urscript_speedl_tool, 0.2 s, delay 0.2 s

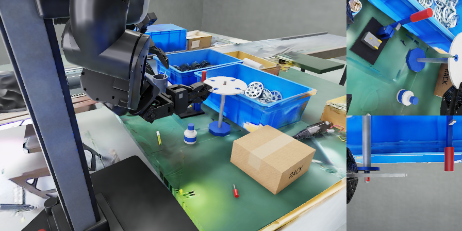R 126 328 744, 82 -1 57, -1 -100 -1, 5. L -45 345 946, 58 71 -41, -58 0 -82, 92. Camera 523, 0 50 86, 100 0 0

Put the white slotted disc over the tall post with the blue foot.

speedl(in_tool([0.000, 0.003, -0.001, 0.03, 0.01, 0.00]), a=5) # right
rq_move(201) # right
speedl(in_tool([0.000, 0.000, 0.000, 0.00, 0.00, 0.00]), a=5) # left
rq_move(0) # left
